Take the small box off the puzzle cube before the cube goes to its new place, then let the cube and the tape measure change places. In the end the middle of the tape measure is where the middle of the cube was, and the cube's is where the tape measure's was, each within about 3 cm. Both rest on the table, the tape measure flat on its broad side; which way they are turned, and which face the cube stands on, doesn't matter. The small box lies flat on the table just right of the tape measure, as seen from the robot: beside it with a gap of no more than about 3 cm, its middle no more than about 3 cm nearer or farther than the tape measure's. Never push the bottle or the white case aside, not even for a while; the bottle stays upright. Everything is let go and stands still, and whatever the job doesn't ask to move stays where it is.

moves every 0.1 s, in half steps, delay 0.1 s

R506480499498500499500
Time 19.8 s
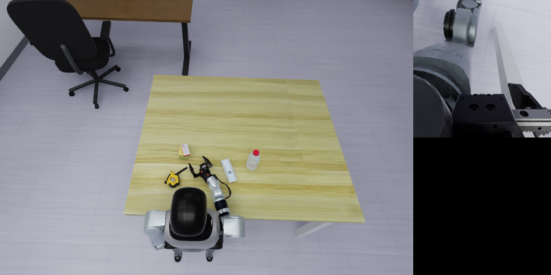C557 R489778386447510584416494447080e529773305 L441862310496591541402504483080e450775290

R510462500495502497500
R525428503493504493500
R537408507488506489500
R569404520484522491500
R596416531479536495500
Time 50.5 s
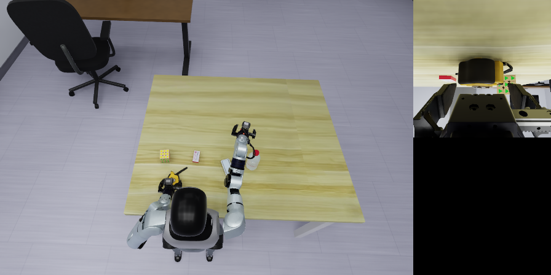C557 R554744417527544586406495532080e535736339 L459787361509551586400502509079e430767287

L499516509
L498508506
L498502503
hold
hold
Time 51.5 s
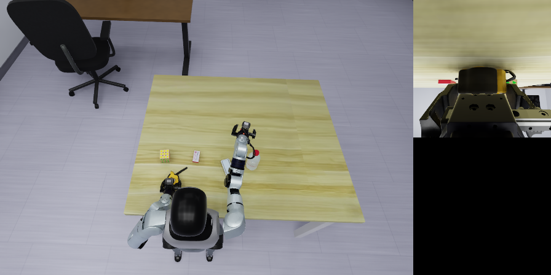C557 R554744417527544586406495532080e535736339 L459790362509551586400502509067e431768287

Le494496505
hold
hold
hold
hold
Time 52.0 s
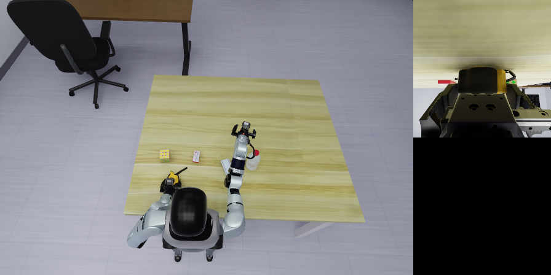C557 R554744417527544586406495532080e535736339 L459790362508551586400501509067e430767288

hold
L499486502
L499474502
L503456510
L508442520
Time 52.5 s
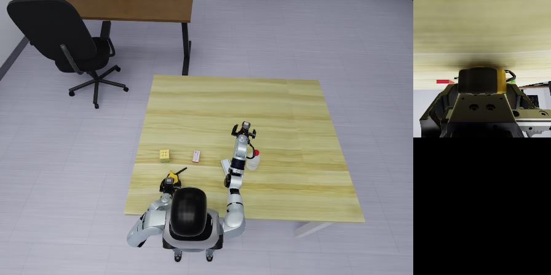C557 R554744417527544586406495532080e535736339 L458788363507552585400500508067e430768290

L518456544
L524474563500498497490
L525496572
L521506571496496499490
L518508567497496500490
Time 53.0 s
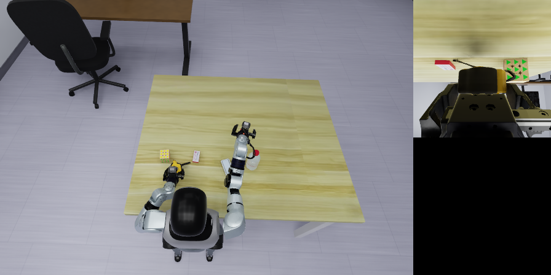C557 R554744417527544586406495532080e535736339 L463780375507550587400502507067e435770305

L522506565
L521504564500496500490
L521500564
L519498560
L517498559502496501490
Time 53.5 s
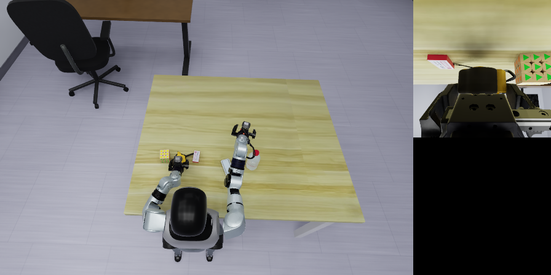C557 R554744417527544586406495532080e535736339 L468781389505552586400501505067e442768317

L518502554
L517504552
L513516541
L512524531
L509522519
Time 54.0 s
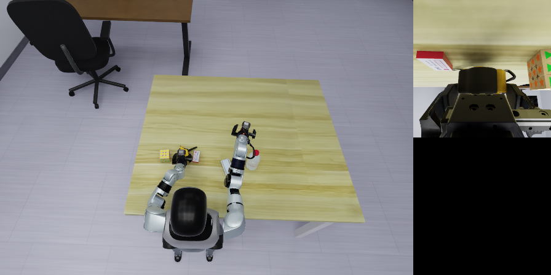C557 R554744417527544586406495532080e535736339 L470785399503553585400501503067e446765324

L508512513507500497490
L507502510507500497490
L509502509
L508500506
L508498503
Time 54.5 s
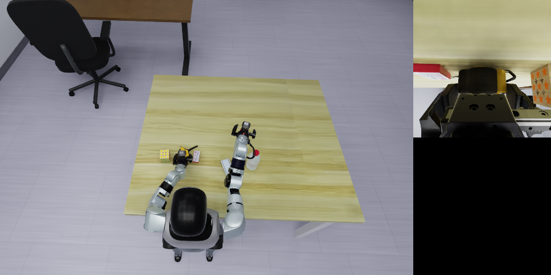C557 R554744417527544586406495532080e535736339 L471789401502551586400502501067e448766324

L507498500
L507498500
L507498500
L507498500
L507498500
L507498500
L507498500
L504498501
L504498501
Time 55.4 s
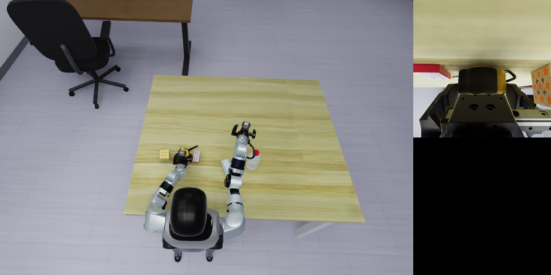C557 R554744417527544586406495532080e535736339 L471789401502551586400501502067e448766324

L504498501
L504498501
L504498501
L504498501
L504498501
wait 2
L503500500500502500514
L502500501500502500513
L502498501500500500510
L496496502
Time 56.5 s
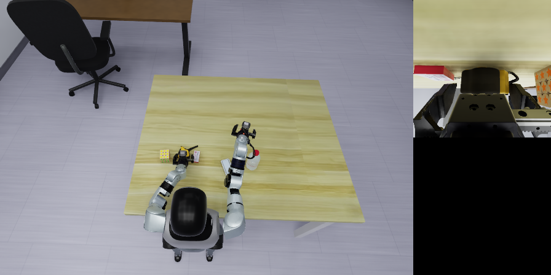C557 R554744417527544586406495532080e535736339 L472790401504552586400501504078e448766324

L496496502
L495496504
L495494504
L494482498
L495468494
L492446487
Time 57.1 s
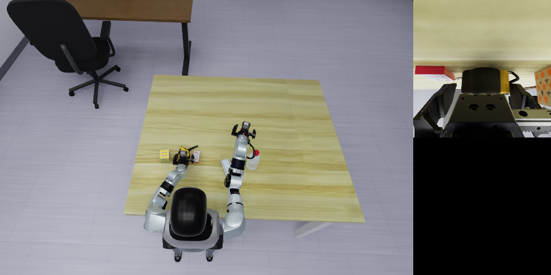C557 R554744417527544586406495532080e535736339 L472789400503552585400500504079e448766324

L487438484
L459442478502494497500
L433452477501490498500
L409468479501486498500
L402480482502486497500
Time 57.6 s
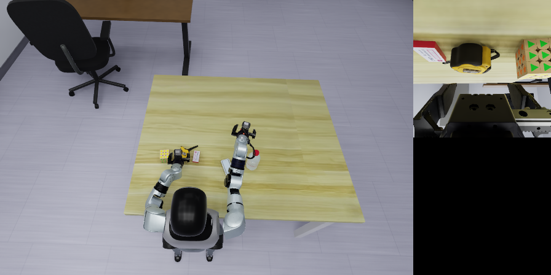C557 R554744417527544586406495532080e535736339 L465779396501552586400500501079e443766322

L408488484502486497500
L425488488504490498500
L446488493504492498500
L456490496504492498500
L470490498502494497500
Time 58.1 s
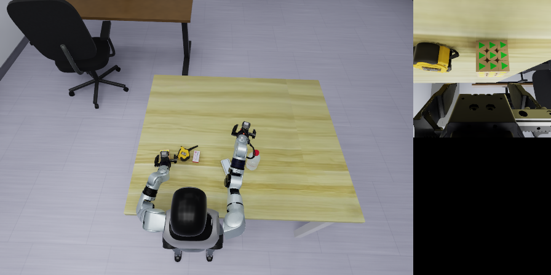C557 R554744417527544586406495532080e535736339 L448778393494552586400500493079e434765317

L474492499502494497500
L481494499
L487496498
L490494500
L490494500
